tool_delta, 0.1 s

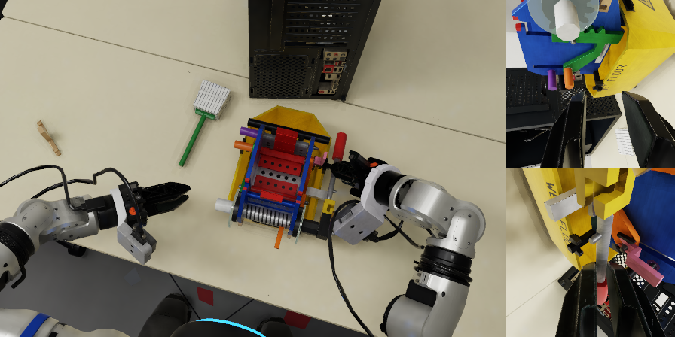R 131 781 265, -53 70 49, -68 -69 25, 7. L -110 795 230, 91 26 31, -21 96 -18, 27. Camera 942, 0 95 32, 100 0 0

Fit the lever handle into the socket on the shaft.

R502498498500499501493 L500500500500500500499
